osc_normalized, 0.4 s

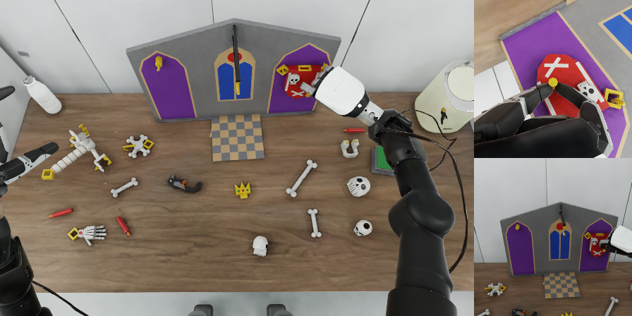R 647 -188 170, 75 24 -62, 9 88 46, 3, tips -5 146 173, -4 168 169, -12 129 110, -34 125 105, -51 127 109. L 409 324 407, 53 -84 -10, 31 9 95, 101, tips 60 89 168, 57 218 158, 41 131 105, 62 128 97, 78 128 96. Camera 149 0 849, 41 0 -91, -1 -100 0

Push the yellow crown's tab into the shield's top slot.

[-0.002, 0.003, -0.002, -0.021, -0.001, 0.005, 0.64, -0.008, -0.031, 0.013, -0.003, 0.015, 0.006, 0.000, 0.000, 0.000, 0.000, 0.000, 0.000, 0.000, 0.000, 0.000, 0.000, 0.000, 0.000, 0.000, 0.000, 0.000, -1.00, 0.000, 0.000, 0.000, 0.000, 0.000, 0.000, 0.000, 0.000, 0.000, 0.000, 0.000, 0.000, 0.000, 0.000, 0.000]
